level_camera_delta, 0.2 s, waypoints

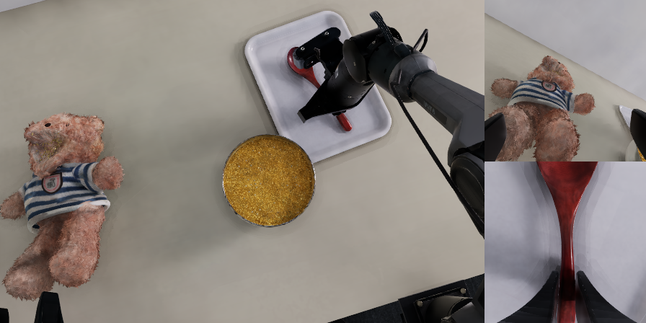R 166 777 288, -3 100 6, 84 0 54, 12. L -265 606 -49, -9 25 96, 80 -56 22, 99. Camera 798, 1 97 23, 100 -1 0

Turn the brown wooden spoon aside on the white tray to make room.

R510489494500451500488
